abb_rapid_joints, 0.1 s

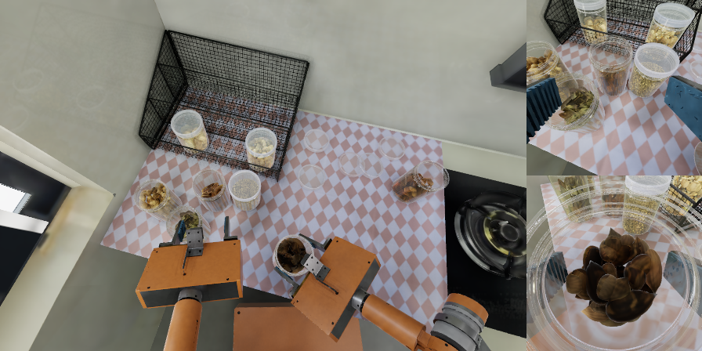R joints 121 -95 -127 -88 23 65 -9, 450 88 136, 50 59 -64, 77 -64 1, 82. L joints -85 -102 122 -127 37 80 -22, 508 280 188, 79 6 -62, 8 -100 1, 87. Camera 406 163 704, 39 -2 -92, -2 -100 1
T_ROB_R: MoveAbsJ [121.1,-94.7,-127.1,-87.8,23.3,64.9,-9.0], vmax, fine, tool0;
T_ROB_R: g_MoveTo 82.1;
T_ROB_L: MoveAbsJ [-85.4,-101.8,122.1,-126.5,36.8,79.8,-21.8], vmax, fine, tool0;
T_ROB_L: g_MoveTo 87.2;

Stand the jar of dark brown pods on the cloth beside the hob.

T_ROB_R: MoveAbsJ [115.9,-89.2,-123.7,-96.9,21.5,67.3,-6.5], vmax, fine, tool0;
T_ROB_R: g_MoveTo 76.1;
T_ROB_L: MoveAbsJ [-87.1,-109.4,125.5,-115.8,45.5,78.5,-28.0], vmax, fine, tool0;
T_ROB_L: g_MoveTo 88.0;
